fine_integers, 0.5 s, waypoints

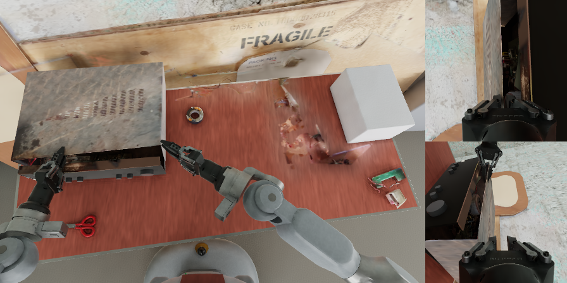R 398 99 238, 53 84 -11, 17 2 99, 19. L 403 387 180, 95 -9 -30, -30 0 -95, 11. Camera 153 3 936, 34 -4 -94, -1 -100 4
39825,9889,23777,7280,20238,18780,1948,40269,38677,17993,-13941,14935,-11214,1146

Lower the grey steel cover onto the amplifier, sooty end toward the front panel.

39827,9891,23781,7290,20244,18772,2044,39761,38456,17741,-13987,14981,-11226,0
